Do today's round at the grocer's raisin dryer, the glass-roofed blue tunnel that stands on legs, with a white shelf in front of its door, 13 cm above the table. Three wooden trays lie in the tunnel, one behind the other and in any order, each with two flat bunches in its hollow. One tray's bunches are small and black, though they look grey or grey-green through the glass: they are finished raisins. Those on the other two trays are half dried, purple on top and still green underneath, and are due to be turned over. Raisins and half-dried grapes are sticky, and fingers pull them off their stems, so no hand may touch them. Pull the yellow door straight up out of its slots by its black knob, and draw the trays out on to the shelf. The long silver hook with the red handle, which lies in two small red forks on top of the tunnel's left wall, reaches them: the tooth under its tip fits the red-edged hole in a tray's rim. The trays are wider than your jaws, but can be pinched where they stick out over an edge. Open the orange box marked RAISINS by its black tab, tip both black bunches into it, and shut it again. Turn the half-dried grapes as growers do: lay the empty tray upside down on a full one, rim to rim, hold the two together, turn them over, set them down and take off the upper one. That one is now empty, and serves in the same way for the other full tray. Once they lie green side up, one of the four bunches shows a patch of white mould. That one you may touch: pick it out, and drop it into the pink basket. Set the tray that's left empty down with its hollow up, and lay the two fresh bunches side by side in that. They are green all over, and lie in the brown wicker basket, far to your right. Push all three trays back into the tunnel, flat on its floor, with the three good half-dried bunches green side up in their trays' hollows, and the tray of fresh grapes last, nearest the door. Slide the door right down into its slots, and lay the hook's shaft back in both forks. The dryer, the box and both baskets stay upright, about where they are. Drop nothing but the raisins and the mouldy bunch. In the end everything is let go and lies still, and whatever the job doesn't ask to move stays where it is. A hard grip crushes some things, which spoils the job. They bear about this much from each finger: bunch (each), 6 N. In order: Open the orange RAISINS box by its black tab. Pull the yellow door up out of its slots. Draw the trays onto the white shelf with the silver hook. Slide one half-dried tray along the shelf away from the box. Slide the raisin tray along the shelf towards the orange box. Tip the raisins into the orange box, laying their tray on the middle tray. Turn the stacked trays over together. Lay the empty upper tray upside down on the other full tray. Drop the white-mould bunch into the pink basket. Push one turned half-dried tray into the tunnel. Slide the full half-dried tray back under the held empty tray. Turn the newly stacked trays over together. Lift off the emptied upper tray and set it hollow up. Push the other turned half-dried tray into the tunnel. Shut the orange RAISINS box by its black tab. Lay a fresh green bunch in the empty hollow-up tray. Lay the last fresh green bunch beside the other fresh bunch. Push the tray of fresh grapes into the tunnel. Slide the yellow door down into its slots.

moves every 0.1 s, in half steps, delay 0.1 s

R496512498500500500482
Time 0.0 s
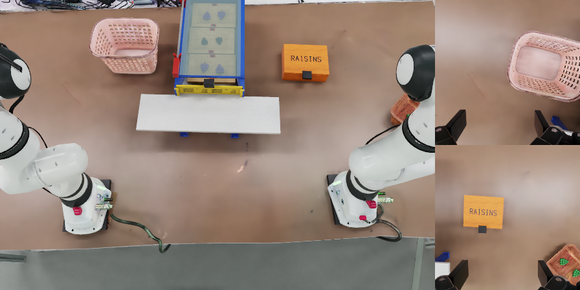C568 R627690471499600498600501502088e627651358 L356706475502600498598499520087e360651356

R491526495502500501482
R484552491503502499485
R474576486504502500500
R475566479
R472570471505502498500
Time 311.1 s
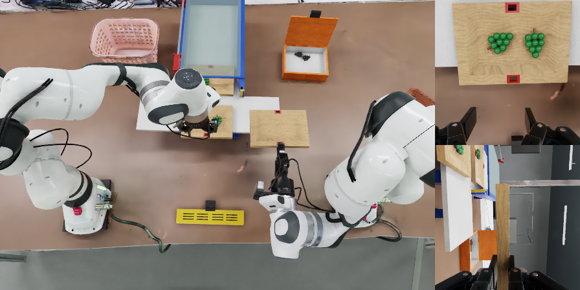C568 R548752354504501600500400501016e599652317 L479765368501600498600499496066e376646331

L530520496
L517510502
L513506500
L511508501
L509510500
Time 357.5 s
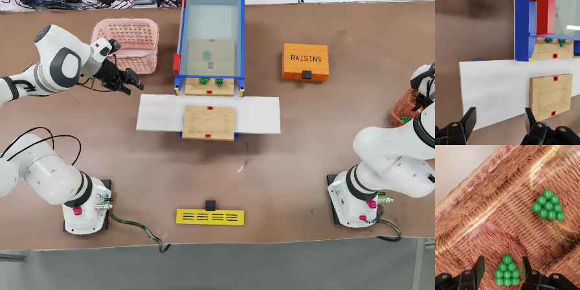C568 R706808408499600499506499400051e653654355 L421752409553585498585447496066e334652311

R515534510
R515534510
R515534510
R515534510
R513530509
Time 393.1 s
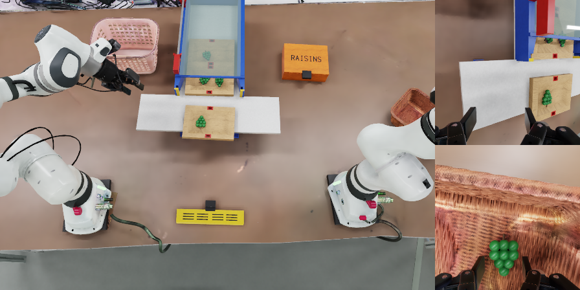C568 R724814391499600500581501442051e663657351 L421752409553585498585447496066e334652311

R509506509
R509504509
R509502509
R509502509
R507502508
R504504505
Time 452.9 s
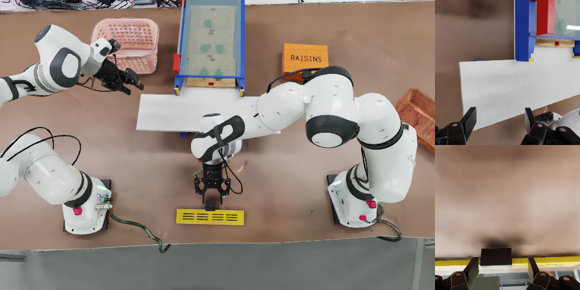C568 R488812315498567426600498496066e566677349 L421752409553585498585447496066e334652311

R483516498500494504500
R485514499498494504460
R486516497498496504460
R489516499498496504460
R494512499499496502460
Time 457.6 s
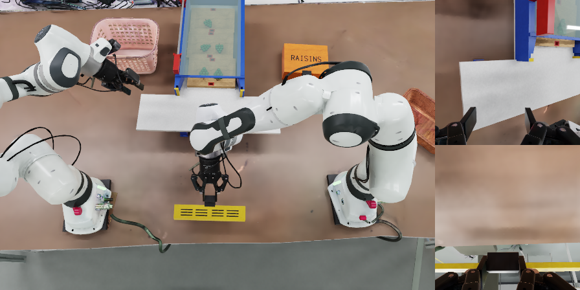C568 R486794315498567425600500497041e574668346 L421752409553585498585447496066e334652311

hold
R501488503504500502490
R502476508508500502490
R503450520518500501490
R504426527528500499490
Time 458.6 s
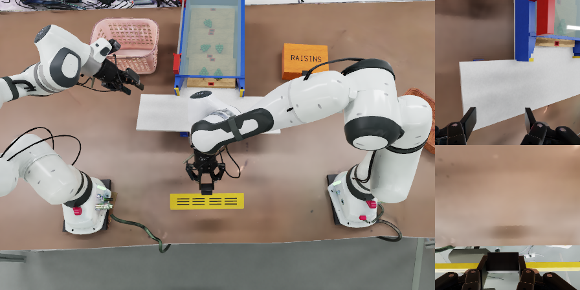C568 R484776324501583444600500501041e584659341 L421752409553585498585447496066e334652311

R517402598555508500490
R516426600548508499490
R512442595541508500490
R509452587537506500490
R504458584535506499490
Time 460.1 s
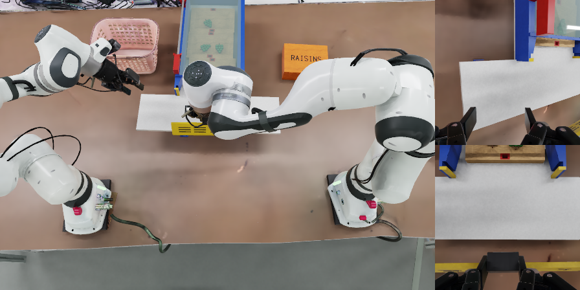C568 R486749380501598518600499498041e597652338 L421752409553585498585447496066e334652311

R494476586530502503490
R490484556520500504490
R482492558519500506490
R478500565521498507490
R477506581524498506490
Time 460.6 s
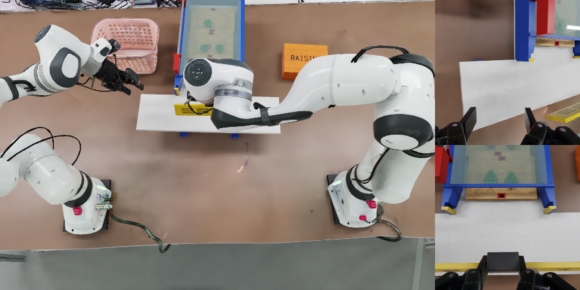C568 R488745395503594534600498496041e597652339 L421752409553585498585447496066e334652311

R477506558518498505490
R477510563518498505490
R475510566519498508490
R474512572519498508490
R476510557514498508490
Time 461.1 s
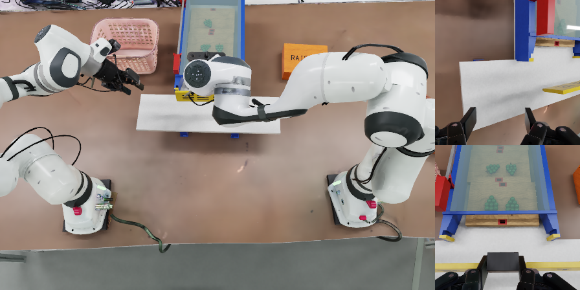C568 R488747409504589545600498496041e594654341 L421752409553585498585447496066e334652311

R478510549512496507490
R475506541512496507490
R476504535512496507490
R477504530510496508490
R478502524508496507490
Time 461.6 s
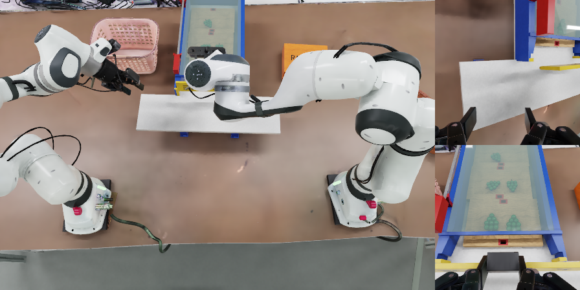C568 R488749420504585552600498495041e591655343 L421752409553585498585447496066e334652311

R477502517505496507490
R476500514505496507490
R477500513505496507490
R478500515506496506490
R478502515506496506490
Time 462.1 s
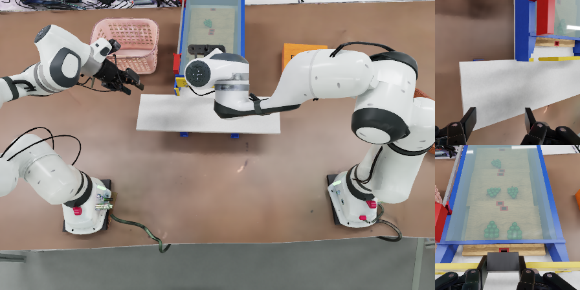C568 R488750424504583555600498495041e590656343 L421752409553585498585447496066e334652311

R478502511503496506490
R477502504502496508490
R478500499502496508490
R479498497501496507490
R480498496501496507490
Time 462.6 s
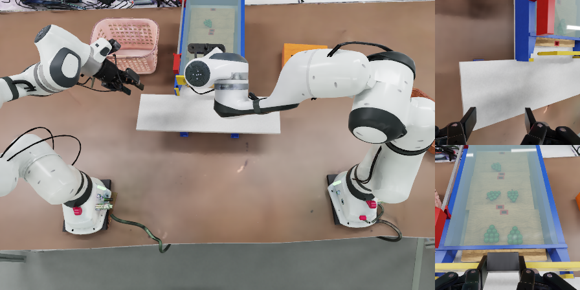C568 R488750426504582556600498495041e589657344 L421752409553585498585447496066e334652311

R480498496501494507490
R482498495502496505490
R491500495
R496500495
R500500496
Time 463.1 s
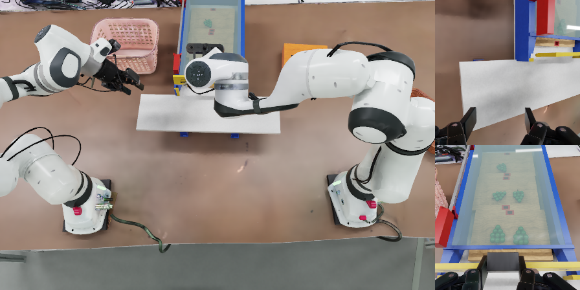C568 R485750426501582557600501497041e589657344 L421752409553585498585447496066e334652311

hold
hold
hold
hold
R503502499
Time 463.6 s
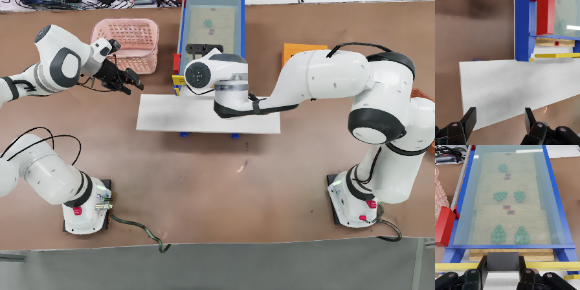C568 R485750426501582557600501497041e588657344 L421752409553585498585447496066e334652311

R504502497
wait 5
R504502497501502498490
R507508495
R506508497
R506506497
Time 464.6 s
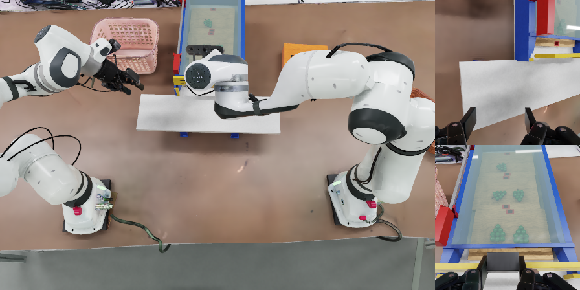C568 R485751425501582557600501497041e588657344 L421752409553585498585447496066e334652311

R503502499
hold
R502504501
R502510501
R502516501
R502522501
R499526502
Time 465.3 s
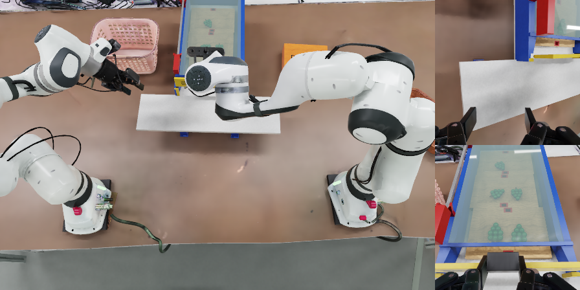C568 R486752425502582557600500496041e588657344 L421752409553585498585447496066e334652311

R496530503
R495538502
R494544503
R495538502
R495536502
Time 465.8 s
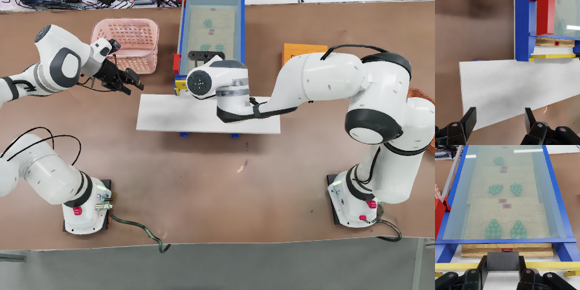C568 R486758425502582558600500496041e587658344 L421752409553585498585447496066e334652311

R496530503
R496528503
R496526503
R495520504
R494520503
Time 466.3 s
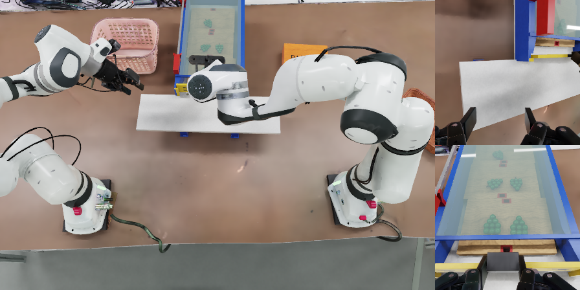C568 R486763425502582557600500496041e585659345 L421752409553585498585447496066e334652311

R494520503
R496520503
R496516503
R496510503
R496506503
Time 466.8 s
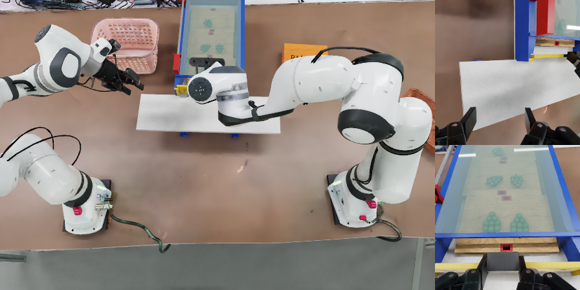C568 R486765425502582558600500496041e584660345 L421752409553585498585447496066e334652311

R496506503
R496506503
R496506503
R496506503
R496506503
R496506503
R496506503
R496506503
R496506503
R496506503
R496506503498502499525
R496506503498502499525
R496506500498502499525
R497502501498502499518
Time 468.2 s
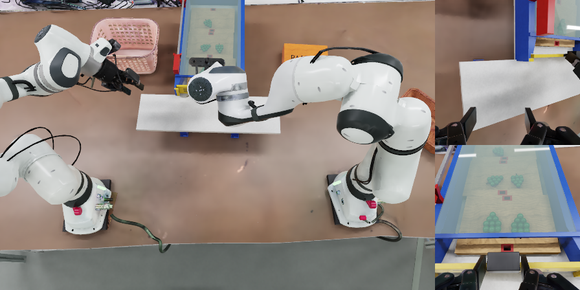C568 R486766425502582558600500496052e583660345 L421752409553585498585447496066e334652311

R498492499500500500509
R501486498
R505486496
R507490495
R510492494
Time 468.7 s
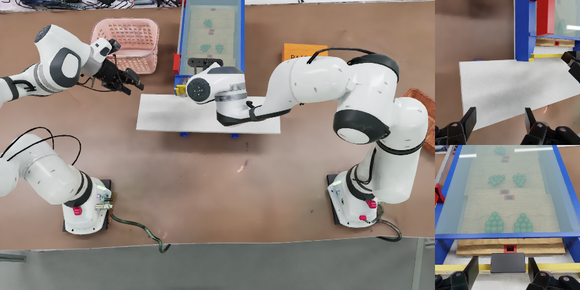C568 R485767426502582558600501496066e582661346 L421752409553585498585447496066e334652311

R510494494
R510496494
R510498494
R511490488
R511480481
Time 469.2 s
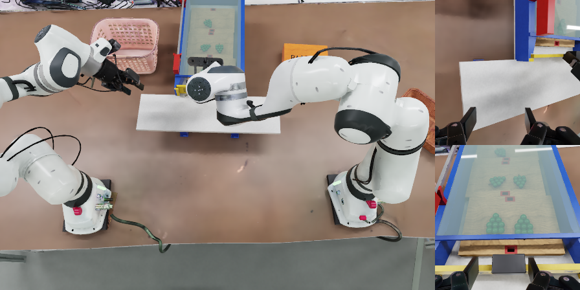C568 R485766426501582558600501496066e583661345 L421752409553585498585447496066e334652311

R506456464
R503436449
R503416440
R504404438
R504400455
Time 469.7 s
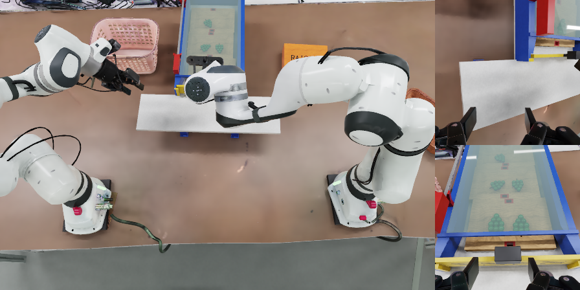C568 R485756420502581558600501495066e587658343 L421752409553585498585447496066e334652311

R506400472
R504420489
R499438497
R494466499
R491486500
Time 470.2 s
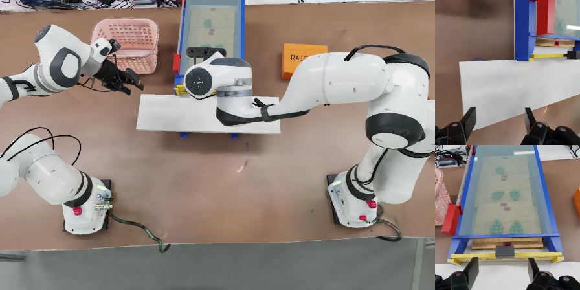C568 R487740415501581558600501496066e595653340 L421752409553585498585447496066e334652311

R489498499
R489502499
R488502500
R487502502
R489504503
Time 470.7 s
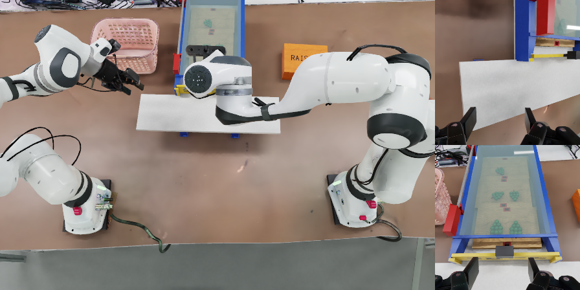C568 R486738415502582557600501496066e595653339 L421752409553585498585447496066e334652311

R492504502
R496502503
hold
hold
hold
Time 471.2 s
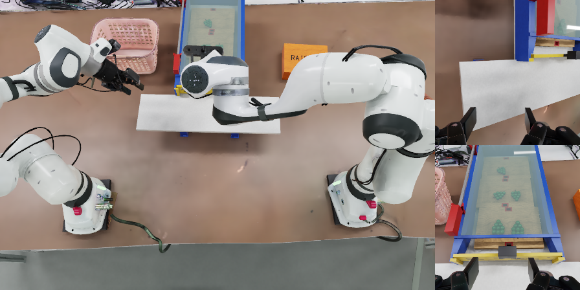C568 R485739415502582558600500496066e593654340 L421752409553585498585447496066e334652311

hold
hold
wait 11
R503502499
R503504499
R503504499
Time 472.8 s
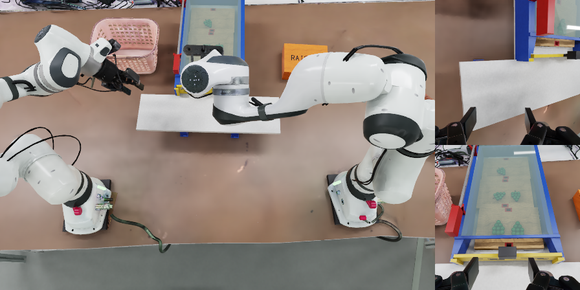C568 R485738415502582558600500496066e593654340 L421752409553585498585447496066e334652311

done
